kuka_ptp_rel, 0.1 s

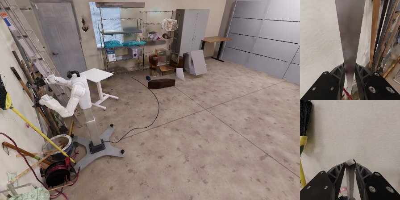R joints -66 -45 79 -132 82 40 -43, 518 -162 1165, 95 27 -13, 25 -96 -15, 23. L joints 54 -83 -43 -91 -24 54 8, 551 -122 917, 69 -48 -54, -65 -73 -19, 18. Camera -158 1796 1974, -34 -77 -54, -92 40 0

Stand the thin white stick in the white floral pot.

R: GRIP(0.0)
L: GRIP(57.0)
